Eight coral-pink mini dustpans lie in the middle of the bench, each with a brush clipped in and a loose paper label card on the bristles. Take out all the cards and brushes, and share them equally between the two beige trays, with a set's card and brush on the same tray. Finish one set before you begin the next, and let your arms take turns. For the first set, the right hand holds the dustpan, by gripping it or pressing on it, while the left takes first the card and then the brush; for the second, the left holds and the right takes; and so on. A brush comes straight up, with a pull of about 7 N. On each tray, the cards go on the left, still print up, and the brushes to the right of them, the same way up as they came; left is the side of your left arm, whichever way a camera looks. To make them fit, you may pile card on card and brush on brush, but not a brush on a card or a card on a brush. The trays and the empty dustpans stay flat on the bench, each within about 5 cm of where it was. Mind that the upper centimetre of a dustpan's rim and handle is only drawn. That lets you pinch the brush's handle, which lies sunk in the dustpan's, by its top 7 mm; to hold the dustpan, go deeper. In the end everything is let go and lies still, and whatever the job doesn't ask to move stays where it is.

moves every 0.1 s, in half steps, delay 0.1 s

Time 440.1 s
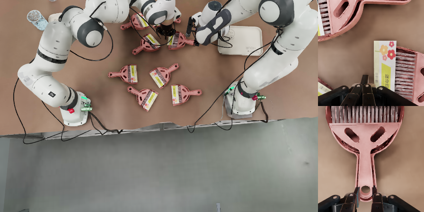C578 R558793422490599502519500598023e607636370 L508793434500600497598499479000e416678374

L522520518506494501500
L518520519506496501500
L515520520506496501500
L513520520503496503500
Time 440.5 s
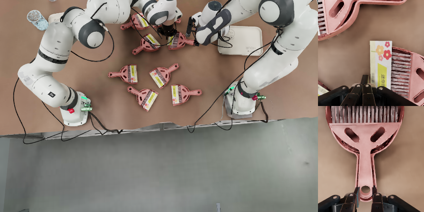C578 R558793422490599502519500598023e607636370 L510793433501600497598499479000e417680374

L511520521503494503500
L512520519504496501500
L512516518504496499500
L513510514
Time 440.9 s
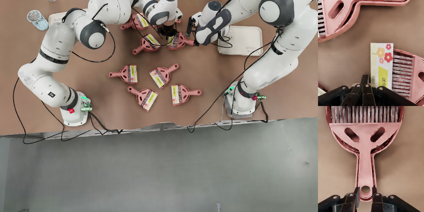C578 R558793422490599502519500598023e607636370 L510795435499600498598501480000e418682374

L512502511
L507502504
L504502501
hold
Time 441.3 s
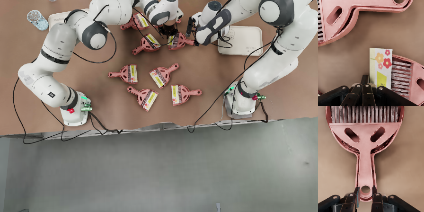C578 R558793422490599502519500598023e607636370 L511795436499600500598501481000e418684375

hold
L499502496
L499502496
L499502496
L499502496
L499502496
L499502496
L499502496
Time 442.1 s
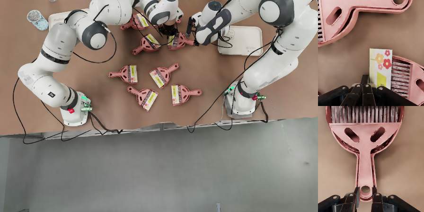C578 R558793422490599502519500598023e607636370 L512795436500600499598500482000e418684375

L499502496
L503500495
L507498496
L510498494
L511496497
L511494499
L510490501
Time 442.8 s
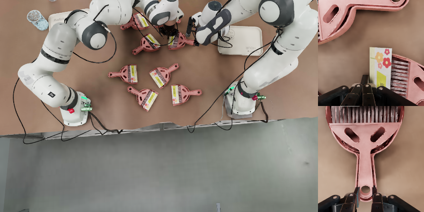C578 R558793422490599502519500598023e607636370 L512795435500600499598500481000e418684375

L510486502
L508482502
L507474504
L507466504
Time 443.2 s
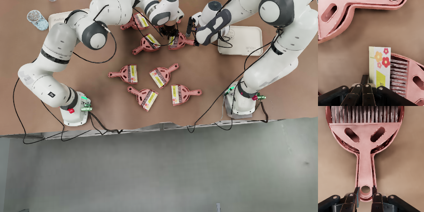C578 R558793422490599502519500598023e607636370 L513795435500600499598499481000e418684375

L511446505500498498540
L514424503501498496540
L525428500499498487540
L530440497496498483537
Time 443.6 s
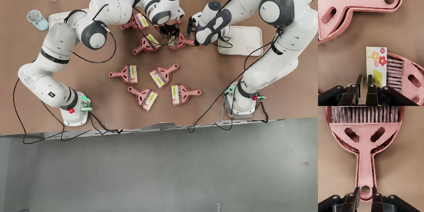C578 R558793422490599502519500598023e607636370 L515792435502600499598498481018e418683375

L528458497495498478527
L519472497495498480517
L507484498495500486508
L499488498496502491500
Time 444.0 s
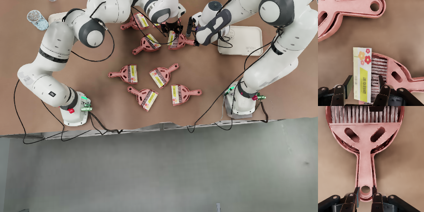C578 R558793422490599502519500598023e607636370 L520789435512599498598488483051e416682376

L499490498498502493500
L500494498498502493500
L500492498
L500488500
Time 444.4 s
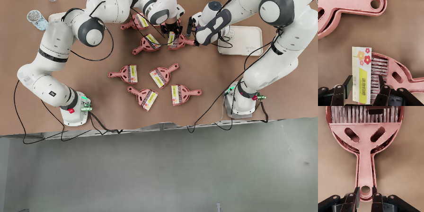C578 R558793422490599502519500598023e607636370 L520791434513599497598486483051e416682376

L501484502
L501482504
L501482504
L499482504
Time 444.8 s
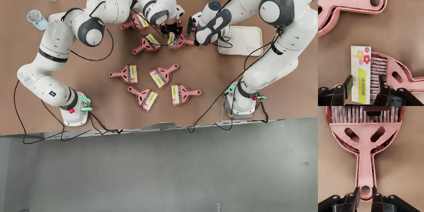C578 R558793422490599502519500598023e607636370 L520791434515599496597485483051e415682376

L497484503
L497486503
L496492501
L494498499
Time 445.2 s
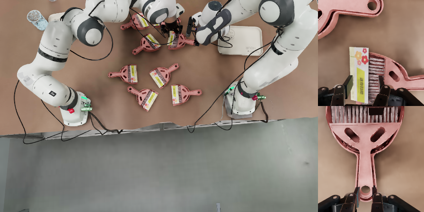C578 R558793422490599502519500598023e607636370 L521789435516599496597483482051e415681377

L492502498
L492504498
L497504497
L499502498
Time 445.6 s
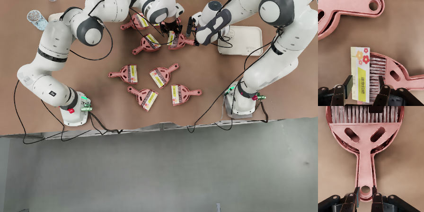C578 R558793422490599502519500598023e607636370 L520789435516599496597484482051e415681376

hold
hold
hold
hold
